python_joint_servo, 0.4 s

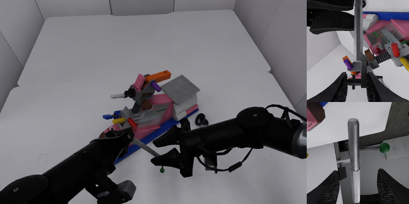R joints 27 88 -49 79 46 78, 234 6 223, 8 87 -50, -97 18 15, 44. L joints -55 59 -38 66 18 55, 249 80 277, 72 -53 -46, 6 70 -71, 22. Camera 7 37 688, 63 -5 -77, -8 -100 0
right.servo_j([0.470, 1.528, -0.854, 1.386, 0.804, 1.367])
right.gripper.move(0.044)
left.servo_j([-0.961, 1.032, -0.655, 1.157, 0.321, 0.968])
left.gripper.move(0.022)

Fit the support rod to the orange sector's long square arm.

right.servo_j([0.501, 1.565, -0.866, 1.423, 0.763, 1.325])
right.gripper.move(0.045)
left.gripper.move(0.000)
